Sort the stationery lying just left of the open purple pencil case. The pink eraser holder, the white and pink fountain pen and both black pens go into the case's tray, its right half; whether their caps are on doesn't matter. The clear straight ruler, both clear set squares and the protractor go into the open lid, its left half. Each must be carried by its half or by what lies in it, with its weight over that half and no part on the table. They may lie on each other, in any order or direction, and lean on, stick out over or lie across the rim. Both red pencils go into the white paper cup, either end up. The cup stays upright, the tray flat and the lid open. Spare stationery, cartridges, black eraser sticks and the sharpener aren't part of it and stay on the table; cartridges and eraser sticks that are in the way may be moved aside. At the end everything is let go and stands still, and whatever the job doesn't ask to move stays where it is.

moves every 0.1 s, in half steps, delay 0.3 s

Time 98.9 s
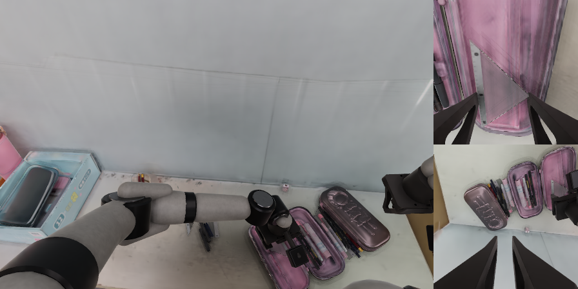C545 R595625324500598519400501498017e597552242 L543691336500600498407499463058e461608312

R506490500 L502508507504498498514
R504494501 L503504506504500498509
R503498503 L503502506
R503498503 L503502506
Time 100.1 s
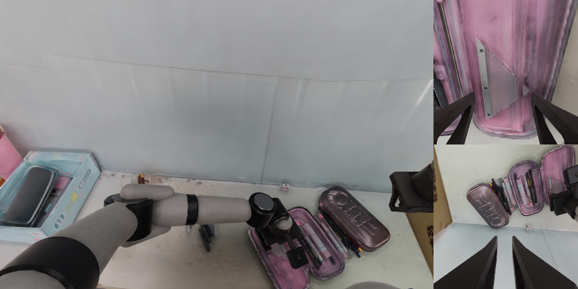C545 R595623323499598520400499500017e597552240 L543693336500600500407500463067e461608312

L499482501
L500464500
L477450514500504500500
L453446525497506500500
L430468541499506501495
L425490540499508504495
L436498531499510501495
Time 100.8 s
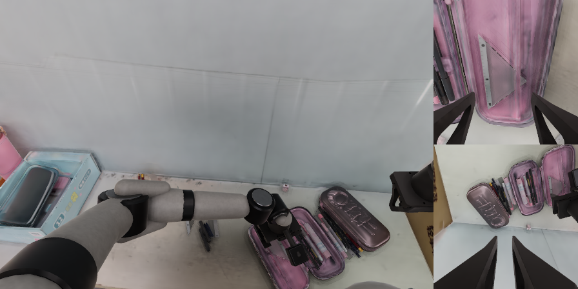C545 R595622323499598520400499500017e597552240 L540686339501600501406502465067e457605313

L443494532499510499494
L439490539499508499495
L439494539500506500500
L437496540500508500495
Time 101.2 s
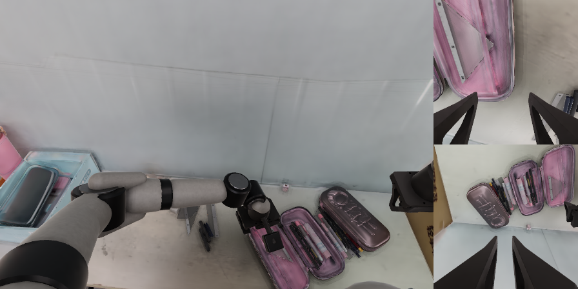C545 R595622323499598520400499500017e597552240 L527685345500600500404500473058e449600313

L437496540499510499495
L437494542500508500500
L434494543501508501500
L441494538501508499500
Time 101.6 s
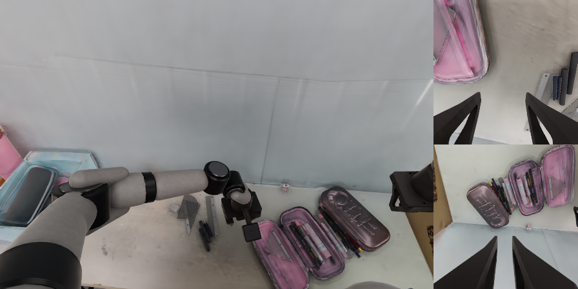C545 R595622323499598520400499500017e597552240 L514685353500600499402500480051e443597312

L446494538501506499500
L460496526
L477506517501504501495
L486514512500504500495
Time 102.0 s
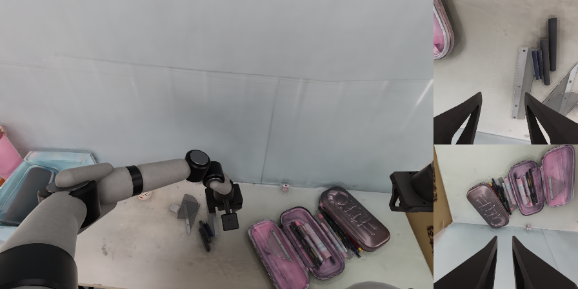C545 R595622323499598520400499500017e597552240 L503685359500600499401500484051e440596311

L488516510
L495514506500504497500
L497510506
L497506506
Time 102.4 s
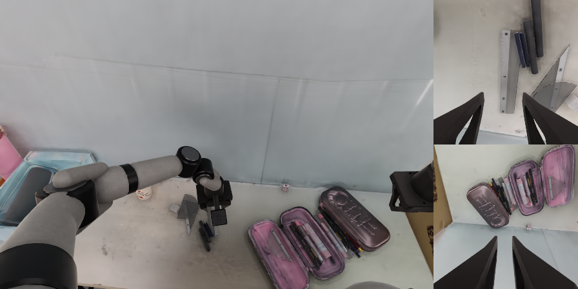C545 R595622323499598520400499500017e597552240 L498688362499600500401499485046e439597311

L496506504
L496508504
L497508506500504500500
L500504503
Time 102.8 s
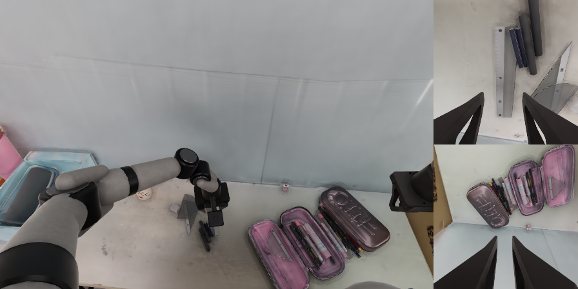C545 R595622324499598520400499500017e597552240 L497690363500600500401500486046e440598311

L504498501
L504494501
L504494501
L504494501
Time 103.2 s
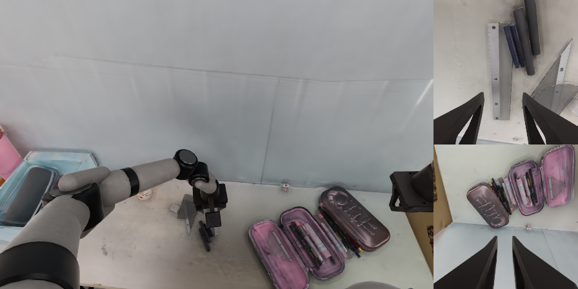C545 R595622324499598520400499500017e597552240 L496692364499600500401499488046e440599311

L504496501
L503498500
hold
hold
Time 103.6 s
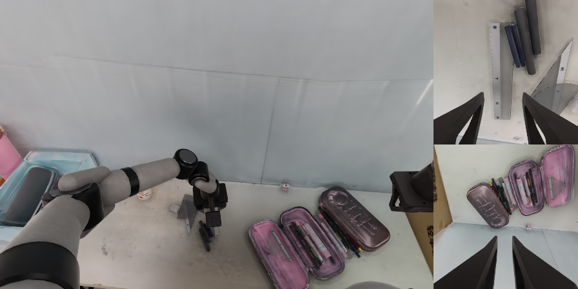C545 R595622324499598520400499500017e597552240 L496692364500600500401500488046e441599311

hold
L501508501
L501516501
L501530499
L500540497
L501532499
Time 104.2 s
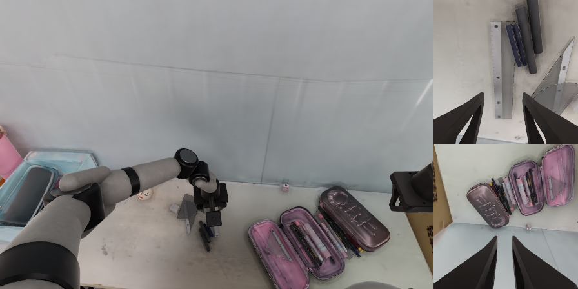C545 R595622324499598520400499500017e597552240 L496692365500600501401500488046e441600311

L503520497
L503514500
L499514501
L499510499499498499495
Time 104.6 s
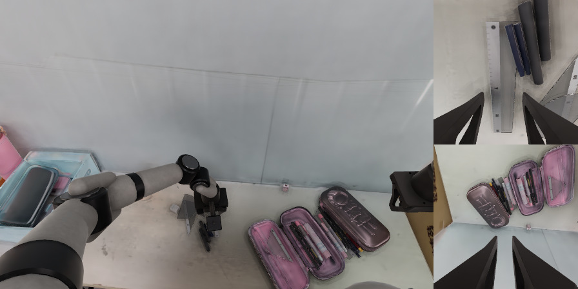C545 R595622324499598520400499500017e597552240 L497698364500600500401500488046e443603311

L500504497499498499495
L499502499500500500490
L499504499500500500490
L500504497500500500490
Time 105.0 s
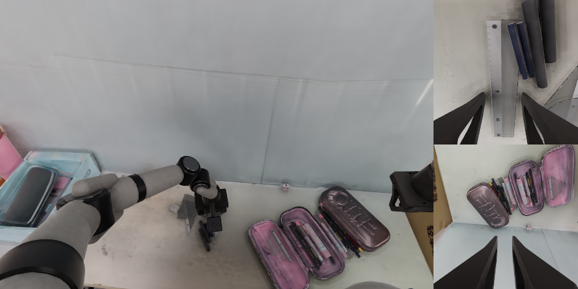C545 R595622324499598520400499500017e597552240 L497700365500600500401500488041e444604312

L499504499500500500490
L499502499500500500490
L499502499500500500490
L500502500500500500495
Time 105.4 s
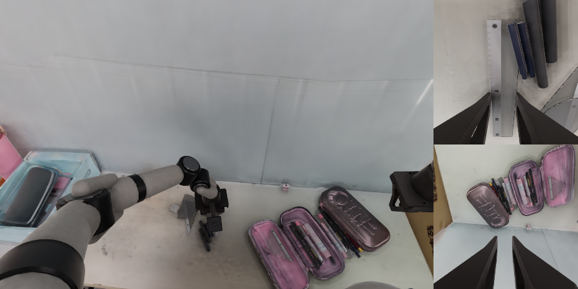C545 R595622324499598520400499500017e597552240 L497700365500600500401500488028e444604312

L500500500500500500495
L502496507500500500495
L508492512500500500505
L514478521
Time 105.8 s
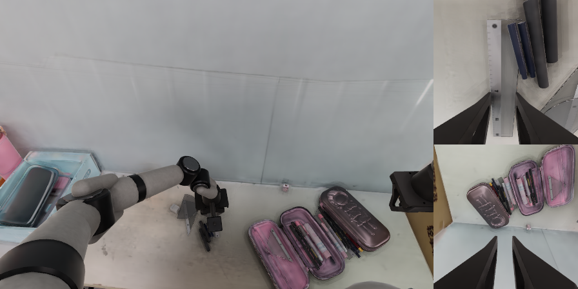C545 R595622324499598520400499500017e597552240 L497700365500600500401501488028e444604312

L518466525
L515448522
L511436518
L503456511
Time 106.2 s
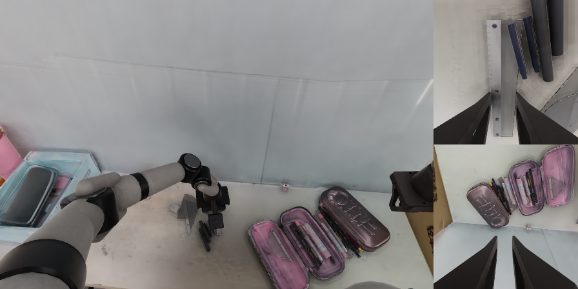C545 R595622324499598520400499500017e597552240 L499697367501600500401501488028e446603312

L502480504
L497496497
L496498496
L498498496
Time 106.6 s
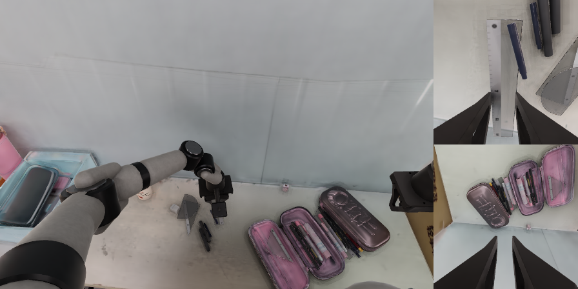C545 R595622324499598520400499500017e597552240 L500689370501600501401501488028e447600313

L500498497
hold
hold
hold
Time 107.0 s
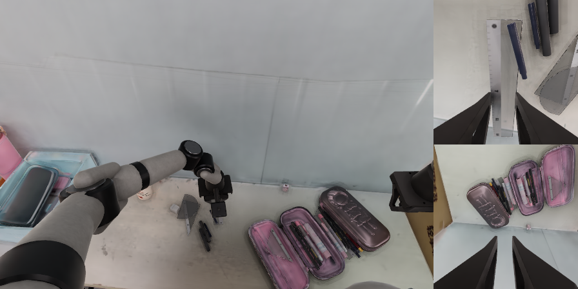C545 R595622324499598520400499500017e597552240 L500689370500600501401500488028e447600313

hold
L497506497
L495512493500500497500
L494520492500498494500
L493522493501498493500
L490522493
